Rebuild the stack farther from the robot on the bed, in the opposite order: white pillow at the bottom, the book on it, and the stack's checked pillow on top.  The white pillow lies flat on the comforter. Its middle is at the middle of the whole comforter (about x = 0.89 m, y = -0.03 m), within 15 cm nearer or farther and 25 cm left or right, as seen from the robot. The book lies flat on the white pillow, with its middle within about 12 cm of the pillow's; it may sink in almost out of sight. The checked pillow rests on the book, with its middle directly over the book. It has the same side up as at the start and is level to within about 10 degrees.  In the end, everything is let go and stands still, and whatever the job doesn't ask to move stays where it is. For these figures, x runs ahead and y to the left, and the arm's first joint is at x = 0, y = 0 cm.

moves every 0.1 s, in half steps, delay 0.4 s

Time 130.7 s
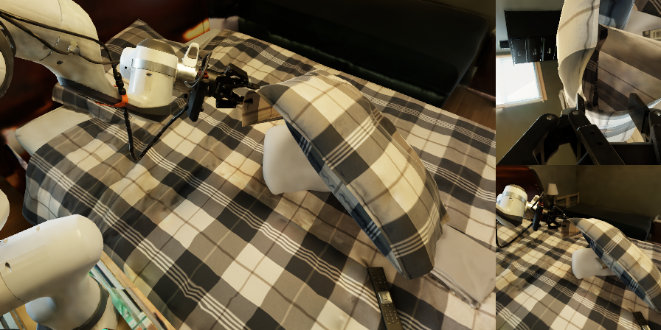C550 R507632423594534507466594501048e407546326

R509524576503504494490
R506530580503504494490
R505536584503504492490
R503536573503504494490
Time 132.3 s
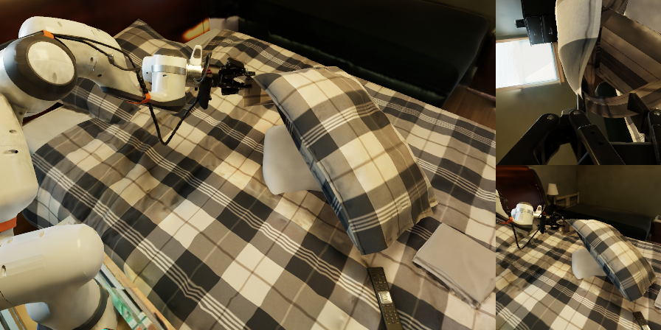C550 R507650467597521512478597506047e400580363

R492536511501506494490
R493532507501506496490
R495528503501508496490
R495526503500508498490
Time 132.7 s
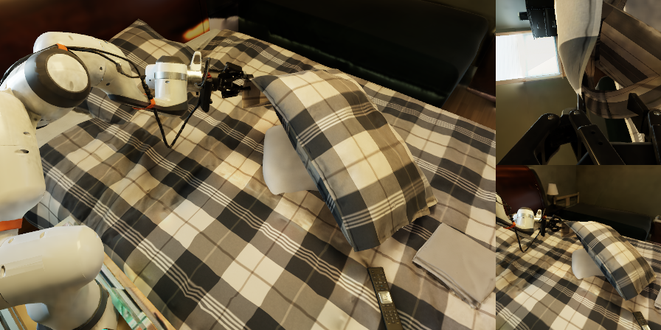C550 R505657473597517514482598505047e400589367

R496524501500508498490
R496524499500508498490
R494524499500508498490
R494526497500508498490
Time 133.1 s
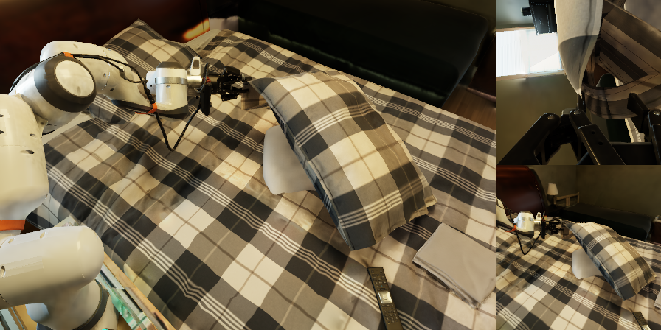C550 R504661476598515516484599505046e400594369

R495524495500508498490
R495518493500508498490
R498514490500508500490
R498510488500510500490
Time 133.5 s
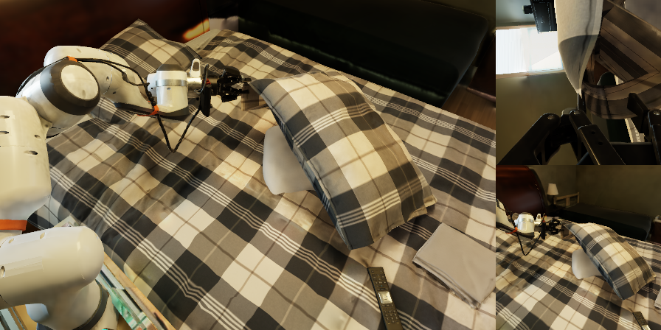C550 R504664478598514516486599504046e401597370

R498506488500510500490
R498506486500510500490
R498508486500508500490
R500508488498506502490
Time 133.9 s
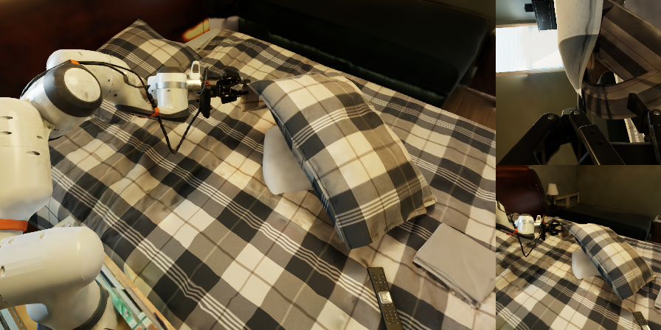C550 R503665479598513517487599504046e401599371

R502506490
R503504494
R505502495
R505502497
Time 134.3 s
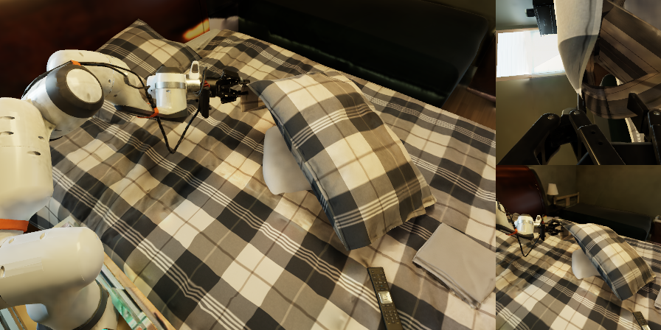C550 R503666478598512514487599505046e401600371

R505502497
hold
hold
hold
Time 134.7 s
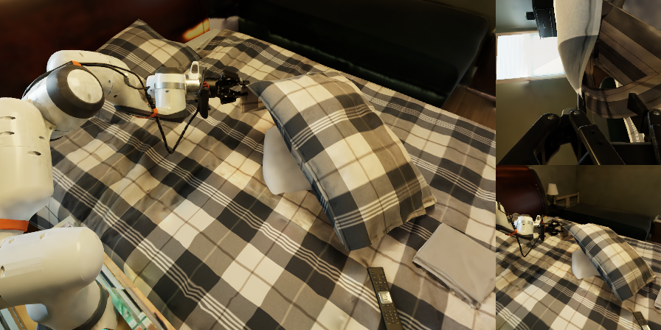C550 R503666477598513513487599505046e401600371

hold
hold
R491512505500500498490
R482524509
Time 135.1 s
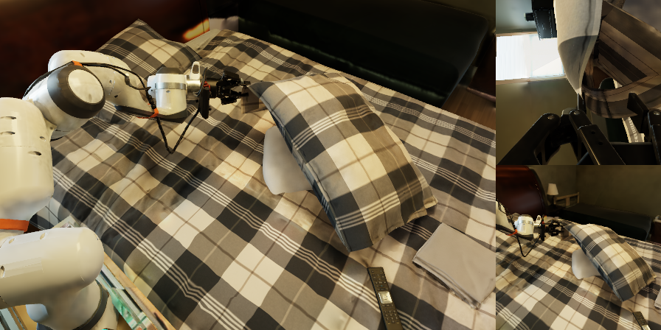C550 R503666477598513512487599504046e402600371

R476534512499498496490
R471542518499498494490
R471544520499498492490
R472544522499496492490
R474544524501494492490
R476542525501494492490
R476544525503492492490
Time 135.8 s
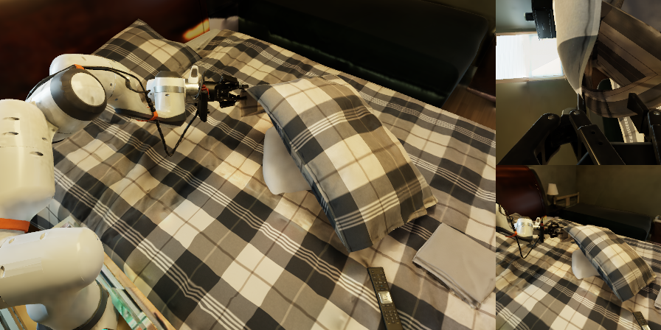C550 R501671477599512512488599502046e401603371

R476548525505490493490
R476554525505490493490
R476556525507488493490
R476562525507486491490
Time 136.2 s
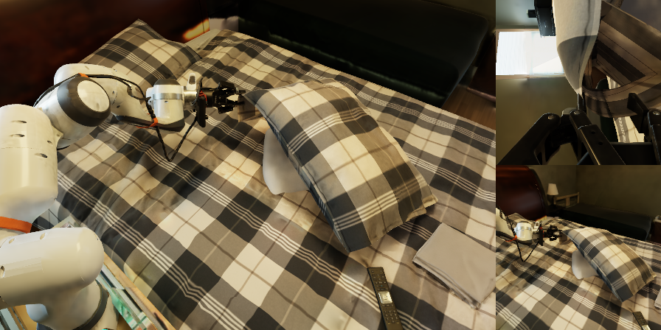C550 R499677478599510513490600500046e401609372

R476566523507486491490
R476572523507484491490
R476576523507484491490
R479576521509484493490
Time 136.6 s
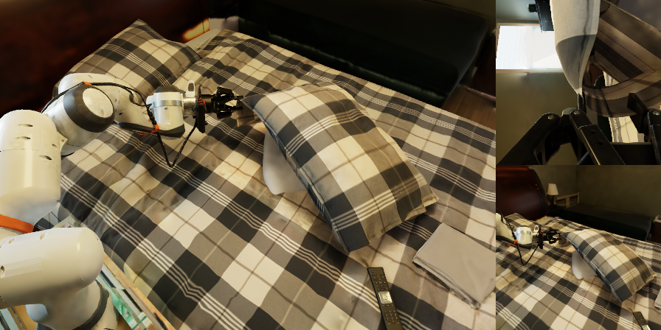C550 R497685479599508515492600498046e401615373

R479576521509484493490
R483574520511484496490
R483570518512484498490
R487558516512486498490
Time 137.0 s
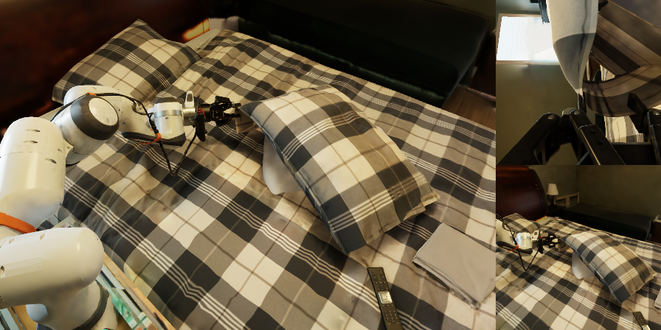C550 R495695480598505520495600497046e401623373

R490552515512488500490e523542495
R490546515512490500490e525536496
R492542513512490502490
R492532513512492502490
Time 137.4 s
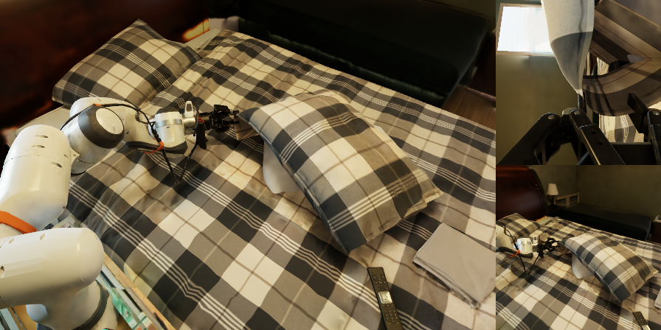C550 R493704481597503524498600496046e402630372

R492534511512492502490
R491536509512492502490
R489540506512492502490
R489544506512492504490
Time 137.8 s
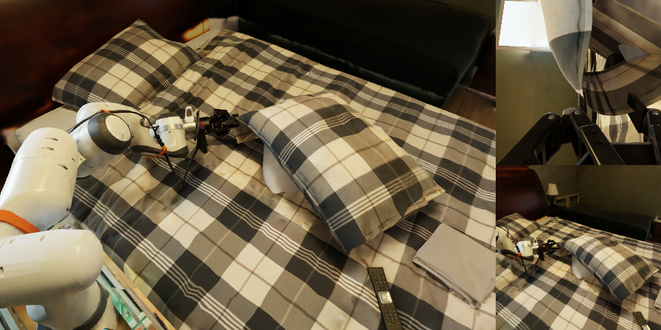C550 R492708481596502526499600496045e404634372

R489542504512492504490
R489538504512492504490
R489534504511492506490e517516497
R491532505511492506490e514512498
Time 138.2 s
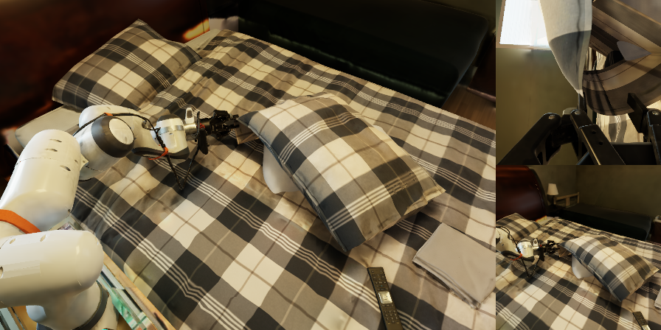C550 R492710482596501527500600496045e405636372

R491528507511494506490
R491524505511494508490
R491524505511496508490
R490522502509496505490
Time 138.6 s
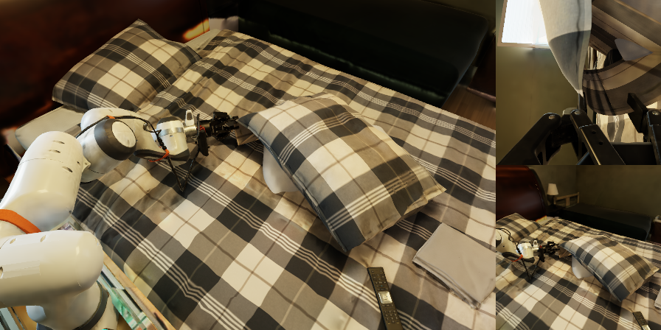C550 R492712482596500528501600496045e406638371

R491520503509496505490
R491516503507496505490
R493512503504498503490
R495508503
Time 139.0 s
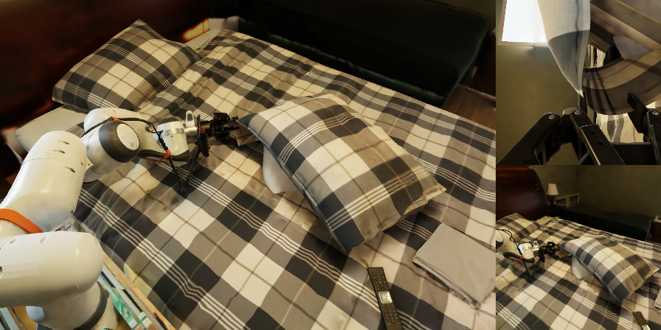C550 R492713482596500529501600498045e407638371

R497504506
R497502506
R497500504
hold
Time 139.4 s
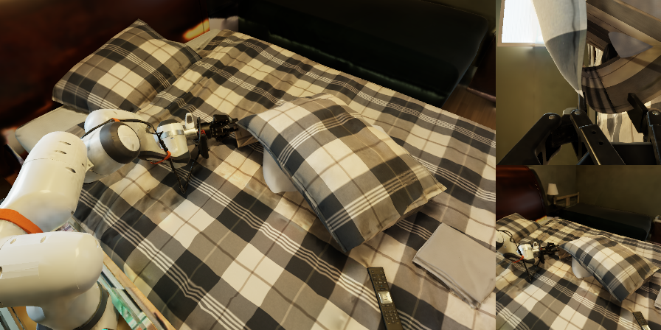C550 R491715482595500530499600501045e407639371

hold
hold
hold
hold
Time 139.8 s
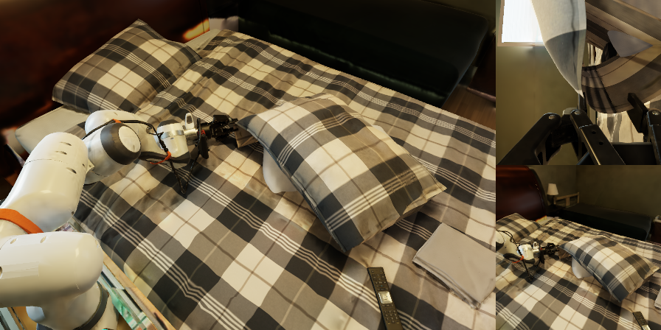C550 R491715482595500530499600501045e407639371

hold
R500502498500500502540
R500502498500500502540
R500500498500500502540
R505490497497502495533
R509484493497502493525
R511484494497502491516
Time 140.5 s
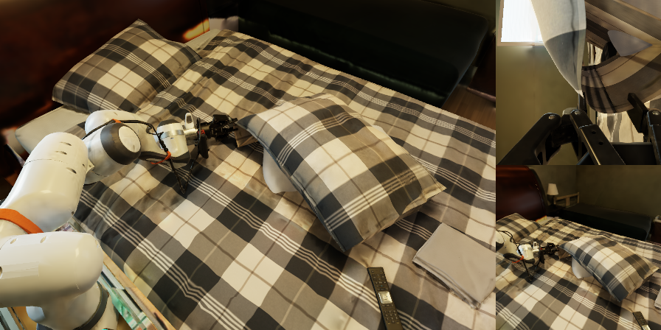C550 R491716483595502531498600502049e407639371

R511484494497502493507
R509486493497502493500
R505490493497502493500
R503494494497502495500
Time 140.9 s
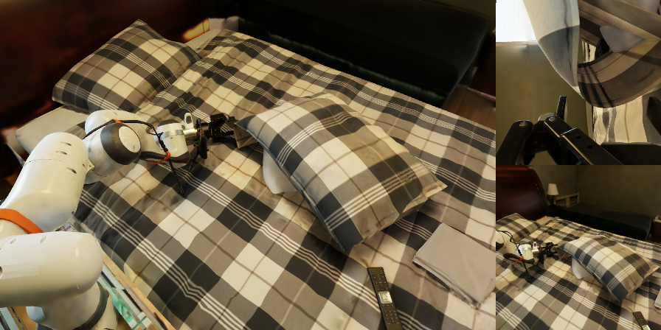C550 R490717483595504531495600503084e407639371

R501496496
hold
hold
hold
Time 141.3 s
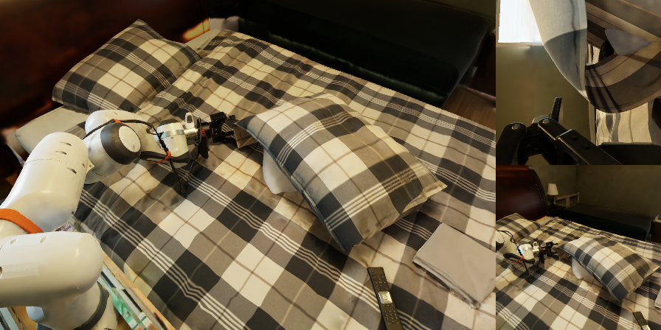C550 R491715483595502530497600502087e408639371

R475498492
R451496486
R432492479
R421486474
R416458457501502508500
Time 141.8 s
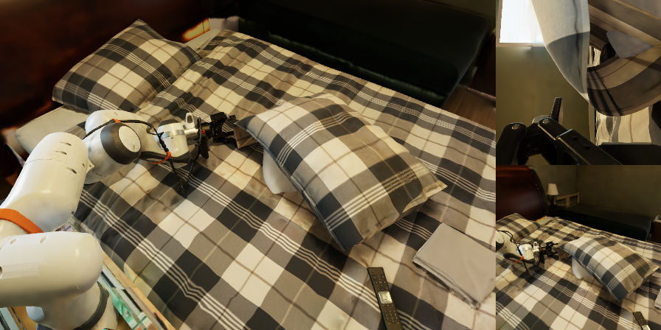C550 R491715482595501530498600501087e407639371

R416432443500506516500
R418406429497510522500e430306495
R417390419496512526500e442286483
R417384410493512529500
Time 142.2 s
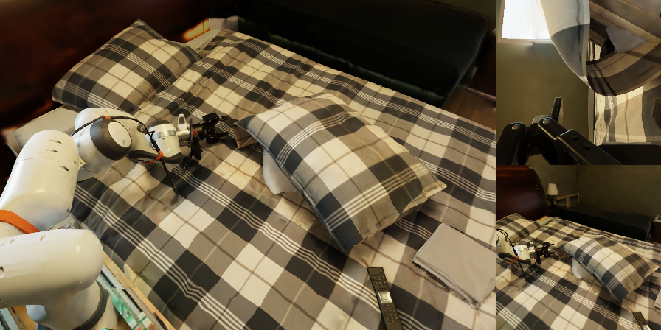C550 R482715481595500531500600499087e401634371

R417382406491512529500
R445414423493508521500
R471450441496508516500
R496480457497506510500
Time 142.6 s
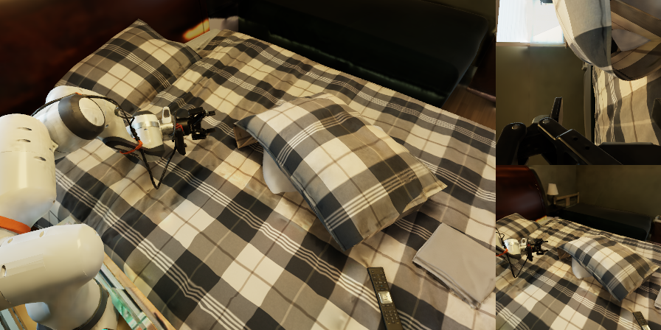C550 R469703475596506528494600498087e391616371

R510500473499506506500
R513504484499504504500
R511500494501504504500
R508496499503504505500
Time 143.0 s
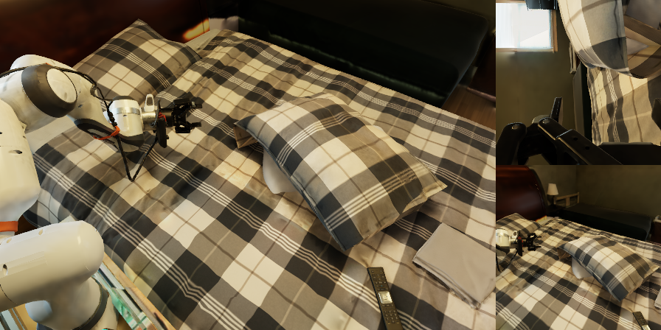C550 R459690468595515526486599495087e386595367

R506494503503504505500
R506496503
R503498505
R501502504
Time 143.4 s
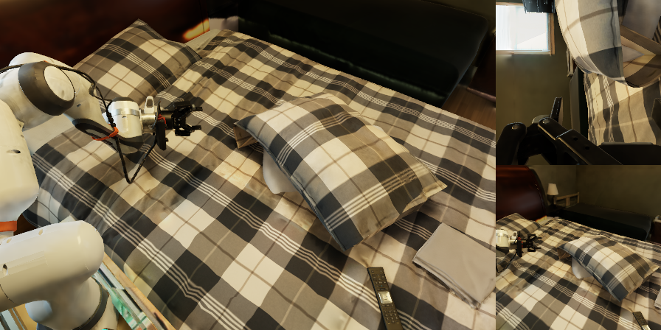C550 R460691464596516525485599494087e386593366

R499506504
R497506504
R497506504
R497506504
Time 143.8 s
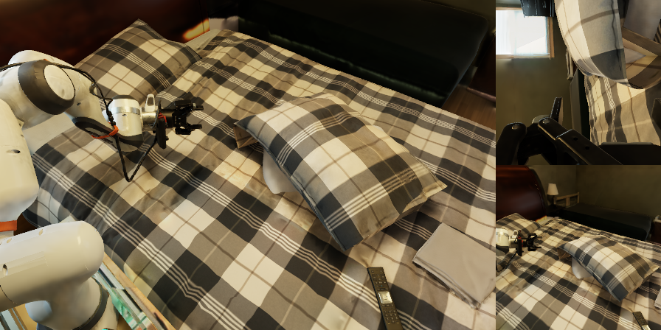C550 R461689464596517523484599495087e387592366

R499504504
R501502504
R501502504
hold
hold
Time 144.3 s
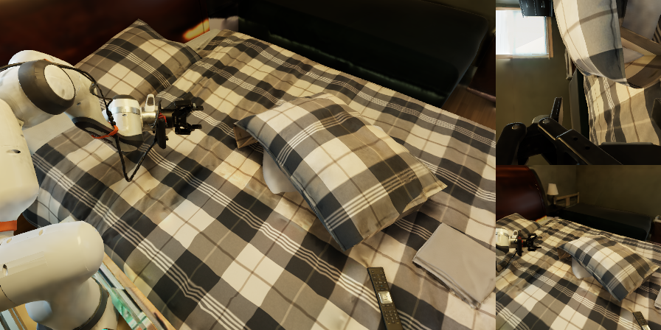C550 R461690465596518523483598495087e387592366

hold
hold
hold
hold
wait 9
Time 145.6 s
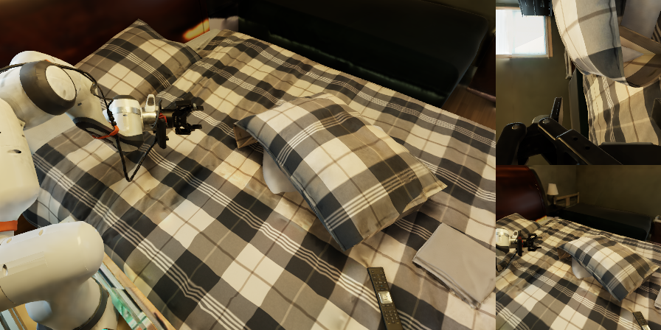C550 R461690465596518523483598495087e387592366

hold
hold
hold
hold
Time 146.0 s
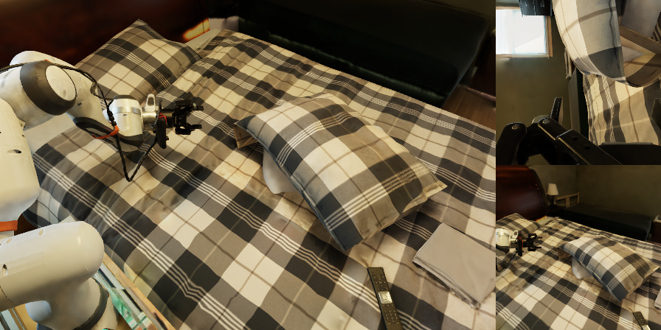C550 R461690465596518523483598495087e387593366

done
